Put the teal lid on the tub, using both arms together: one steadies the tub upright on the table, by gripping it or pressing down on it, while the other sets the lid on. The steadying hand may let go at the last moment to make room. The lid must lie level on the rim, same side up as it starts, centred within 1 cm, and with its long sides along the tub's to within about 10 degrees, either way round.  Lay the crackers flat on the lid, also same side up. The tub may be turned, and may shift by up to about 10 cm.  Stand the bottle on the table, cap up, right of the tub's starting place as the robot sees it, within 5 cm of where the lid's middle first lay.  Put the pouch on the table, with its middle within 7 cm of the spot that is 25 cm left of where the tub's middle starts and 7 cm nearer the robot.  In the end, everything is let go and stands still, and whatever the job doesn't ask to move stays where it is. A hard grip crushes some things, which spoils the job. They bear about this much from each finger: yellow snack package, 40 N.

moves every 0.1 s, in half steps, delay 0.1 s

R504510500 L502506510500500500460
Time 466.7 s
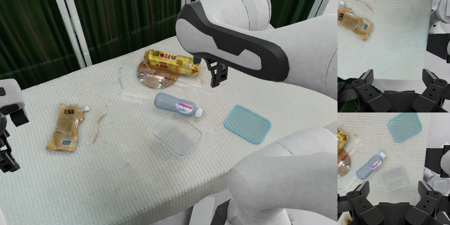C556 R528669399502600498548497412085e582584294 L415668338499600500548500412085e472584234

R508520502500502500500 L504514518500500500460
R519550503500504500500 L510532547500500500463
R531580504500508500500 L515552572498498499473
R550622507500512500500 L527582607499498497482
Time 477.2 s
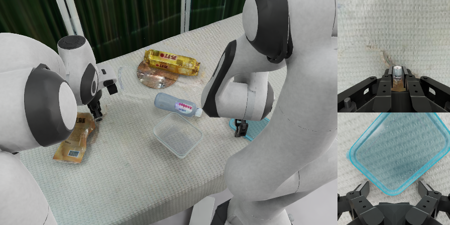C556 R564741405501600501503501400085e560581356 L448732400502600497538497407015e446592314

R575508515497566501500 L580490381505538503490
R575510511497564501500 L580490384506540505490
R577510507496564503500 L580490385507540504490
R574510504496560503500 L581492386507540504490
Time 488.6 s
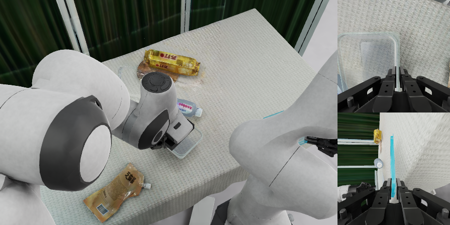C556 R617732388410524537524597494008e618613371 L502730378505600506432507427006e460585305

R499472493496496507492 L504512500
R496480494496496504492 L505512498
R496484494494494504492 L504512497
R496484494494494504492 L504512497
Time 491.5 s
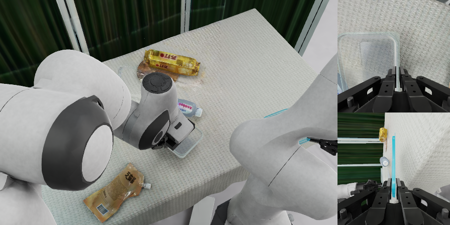C556 R616727387409521535520598493008e618611369 L502730378505600506433508427006e461585305

L504512497
L504512497
R496498507 L504504497
R490492515500496500492 L504496497
R473478536498492499492 L501484494
R457464555498488499492 L501474489
R432444582499484497492 L497474474
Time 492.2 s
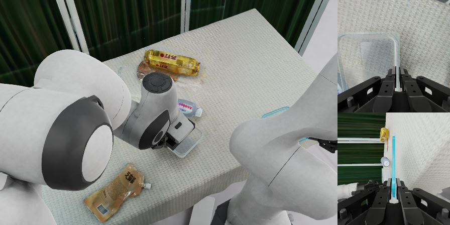C556 R615726389408520534519598494008e616610369 L502730378505600506433508426006e461585305

R413430602500480496492 L491474460
R395420615498476495492 L487480455
R386416622498476495492 L481488453
R367424601500476496492 L482498460
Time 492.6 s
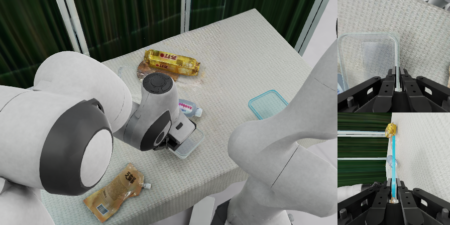C556 R603716403405520523520598496008e607602370 L503729376505600506434508426005e461584303

R353436579500476496492 L483506467
R340462534501476498492 L484512470
R331482498501476498492 L485514472
R330504460500478500492 L485514472
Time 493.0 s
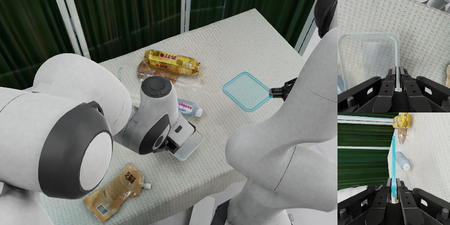C556 R582706414403522507522598499008e594593369 L503729375506600507433509426005e461584302

R334520435500480500492 L485514472
R347526426502484501492 L485512472
R359526425504486500492 L486512475
R382524437504490500492 L486510475
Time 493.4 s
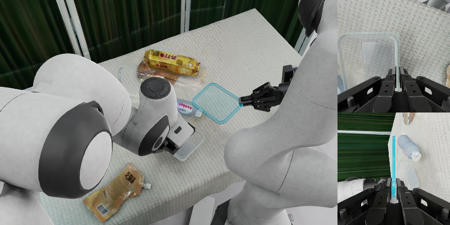C556 R558708404403522493522598500008e586589367 L503730375506600508433510426005e461584302

R400520446504492500492 L486510475
R423518457506496501492 L486510475
R439518465506498501492 L486510475
R450522471506502501492 L486510475
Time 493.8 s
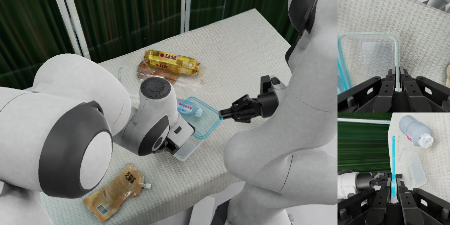C556 R543711395403521486521598501008e581587366 L503730375506600508433510426005e461584302

R454524471506504501492 L487510476
R462522477506504501492 L489506481
R469518482504504500492 L488506483
R479514494504504500492 L488506483
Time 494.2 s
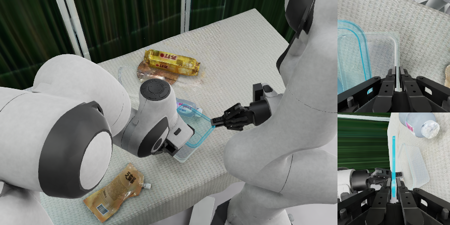C556 R538714389403521486521598502008e580587367 L502730374506600507433509426005e461584302

R485510504504504500492 L488506483
R489506508506502501492 L488506483
R488506510506502501492 L488506483
R490506511504502500492 L488506483
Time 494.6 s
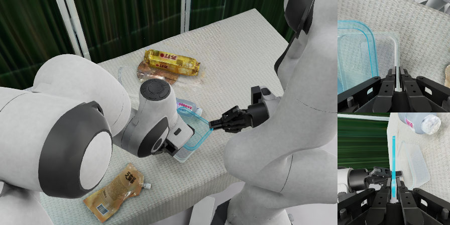C556 R536715388403521486521598502008e580587367 L502730374506600507433509426005e461584302

R490506511 L488506483
R491506509 L488506483
R491506509 L488506483
R491506509 L488506483
R491506509 L488506483
R491506509 L488506483
R492504507 L488506483
R496504504 L488506483
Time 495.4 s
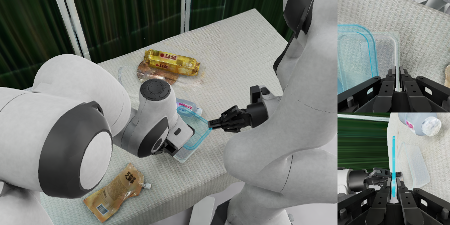C556 R536715389403522487522598502008e579587367 L502730374506600507433509426005e461584302

R499504502 L488506483
L488506483
L488506483
L488506483
L488506483
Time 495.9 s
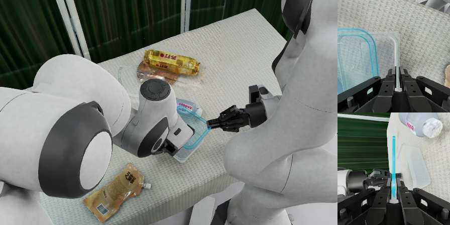C556 R535715389403522487522598503008e579587367 L502730374506600507433509426005e461584302

L488506483
L488506483
L488506483
L488506483
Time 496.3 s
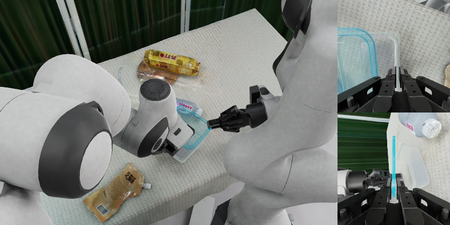C556 R535715389403522488522598503008e579587367 L502730374506600507433509426005e461584302

L488506483497502501522
L488506483497502501522
L488506483497502501521
L493496496500502500511
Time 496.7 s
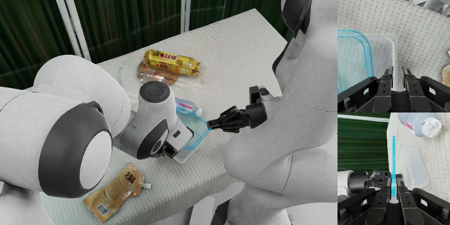C556 R535716389403522488522598503008e579587368 L501733370505600505433507426025e461584303

L498486513
L503482517
L504482518
L505482516
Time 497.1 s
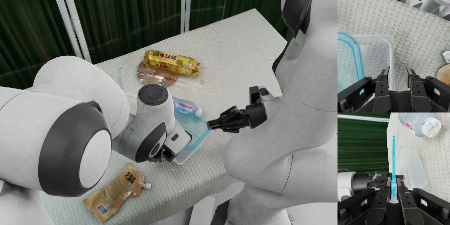C556 R535716389403522488522598503008e579588368 L500733370505600504433506426027e461584303

L505482516
L505482516
L505482516
L505482516
L505482516
L503484513
L501478507
L500472500
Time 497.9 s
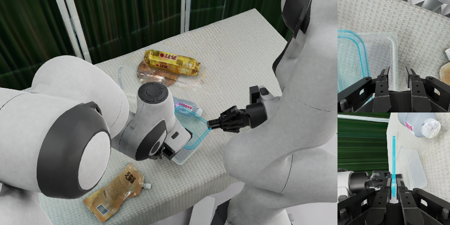C556 R535716389403522488522598503008e579588368 L501731372505600506432508427027e461583302

R490496493 L498454495
R479496487501498498492 L496440491
R467496477 L490430484
R455496469502496496492 L486426479
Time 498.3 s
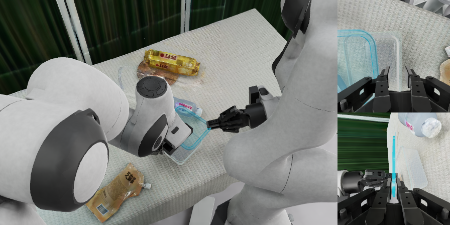C556 R534716389403522487521598503008e578588368 L501726373507600507432510427027e461582297

R460500469 L482440473
R467506472503498495492 L483456471
R481506479504500493492 L488474474
R491504487504500493492 L492490476
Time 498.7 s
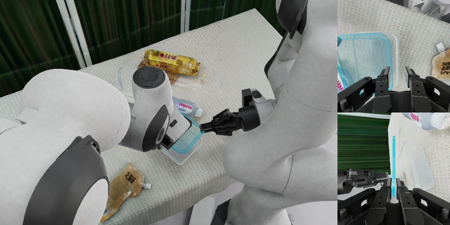C556 R529716386403520486520598503008e577587368 L500717372506600508432510427027e463578288

R497502492504500493492 L495498479
R498500495503500495492 L496502482
R498500495503500495492 L497502483
R498500495503500495492 L498502486
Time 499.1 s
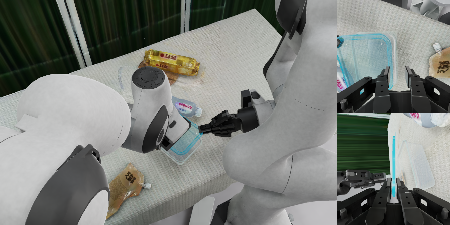C556 R529716385403521485521598503008e576587368 L499716371506600508432509427027e463578285

R498500495503500495492 L498500486
R498500495503500495492 L498500486
R498498495503500495492 L498500486
R498496495 L498500486
R499496497 L498500486
L499500488
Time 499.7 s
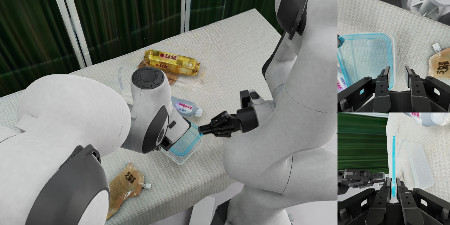C556 R528716384404523485522597504008e576587367 L499716370506600507432509427027e463578285

L499498493
L500498496
hold
hold
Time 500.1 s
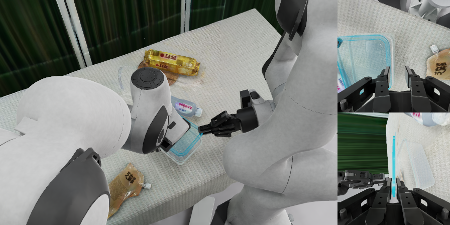C556 R528716384404523485523597505008e576586366 L499716369506600506432508427027e463577284

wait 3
R500498496
R497496492
R495498488
R493500487
R496500491
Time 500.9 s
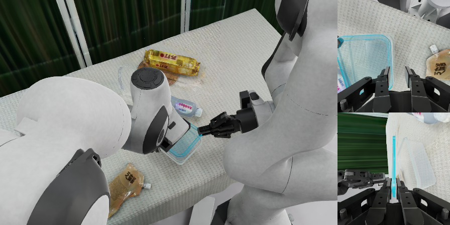C556 R528716383404523486523597504008e576586366 L499716369506600506432508427027e463577284

R498500495
hold
hold
hold
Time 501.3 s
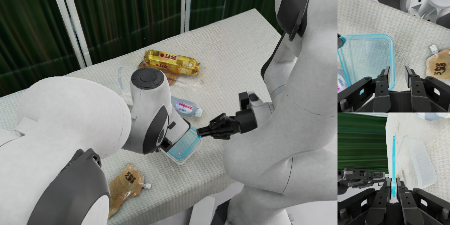C556 R527716382404524485523597504008e575585365 L499716369506600506432508427027e463577284

R500500500502502501526
R500500500502502501526
R501500498502500501525
R501500498500500500517
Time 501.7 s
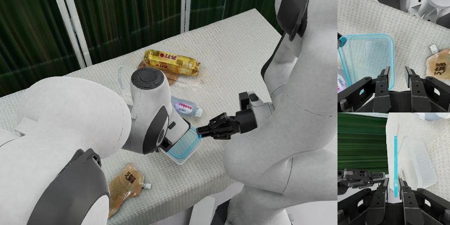C556 R527716382404523486523597504022e575585365 L499716369506600506432508427027e463577284

R502500501500500500508
hold
hold
hold
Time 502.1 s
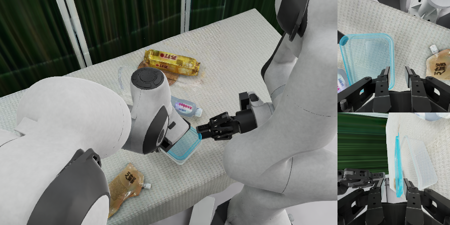C556 R527716382404523486523597504034e575585365 L499716369506600506432508427027e463577284

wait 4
R501502498502500492500
R500504496503500486500
R499504493505500467500
R496504491506500452500
R493500487507498441500
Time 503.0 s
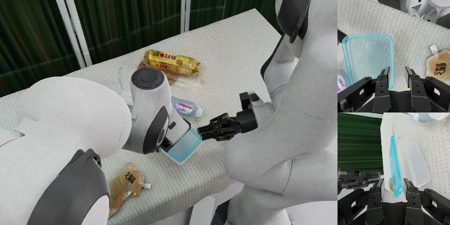C556 R528718382406532487532595506034e574583360 L499716369506600506432508427027e463577284

R489492486508498435500
R499488488509500446500
R510486489507500459500
R524486496505502476500
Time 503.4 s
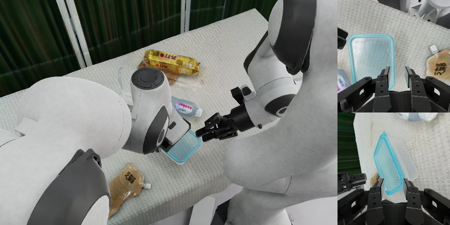C556 R529719381421560488559580510034e566576339 L499716369506600506432508427027e463577284

R533492501501504485500
R522492518493506487540
R510490534487510489540
R489484566479516485540
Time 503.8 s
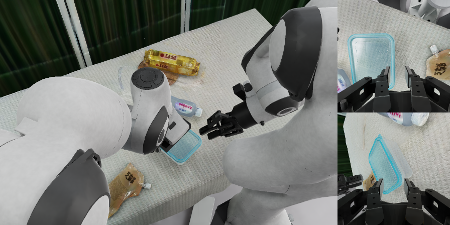C556 R532718383425566491565576508041e565575330 L499716369506600506432508427027e463577284

R472478591474520480533
R451472621468526475524
R435470640462532472516
R427470651461538471508
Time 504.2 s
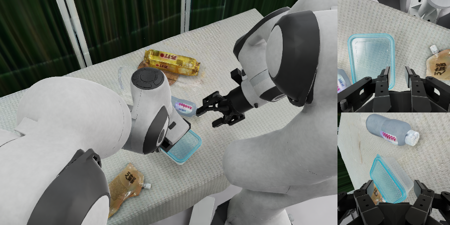C556 R529714399432573493573567488078e563575331 L499716369506600506432508427027e463577284

R427476656459540471500
R429486655460544469500
R432494654460546469500
R435502649460550469500
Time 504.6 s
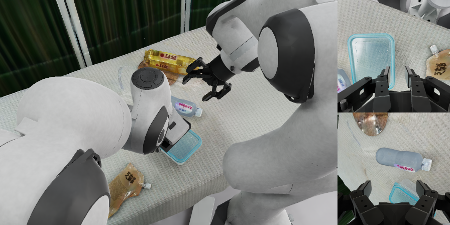C556 R521708418441581495576553463078e561576336 L499716369506600506432508427027e463577284

R437510643461554467500
R443518637463558466500
R446526630466562465500
R450534618468566466500
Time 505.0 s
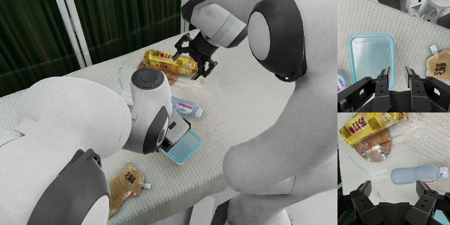C556 R513705440456590496566529431078e558579349 L499716369506600506432508427027e463577284

R454540611470570465500
R461548601473572464500
R465552597476574463500
R471558589480576463500
